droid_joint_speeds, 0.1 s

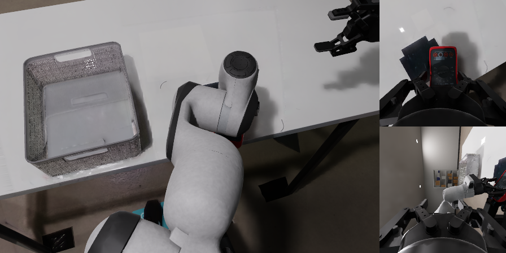R joints -53 47 32 -66 59 68 -63, 630 -384 372, 1 100 0, 0 0 -100, 85. L joints -49 53 19 -72 -17 139 -45, 670 -221 53, 26 -13 -96, -47 -89 -1, 85. Camera 148 20 901, 50 -11 -86, -21 -98 0

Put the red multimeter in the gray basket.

[0.00, 0.00, 0.00, 0.00, 0.00, 0.00, 0.00, 0.00, 0.01, 0.03, -0.01, 0.01, 0.00, 0.02, 0.00, 0.00]
